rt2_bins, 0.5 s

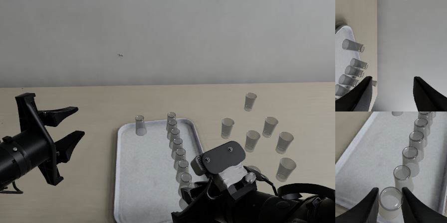R 247 -63 75, 62 48 -62, 49 -85 -18, 25. L 329 165 177, 90 -38 -22, 27 7 96, 45. Camera 6 -21 462, 78 1 -63, 0 -100 -2

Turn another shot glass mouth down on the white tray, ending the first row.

0 128 128 120 92 113 146 200 128 128 128 128 128 127 141
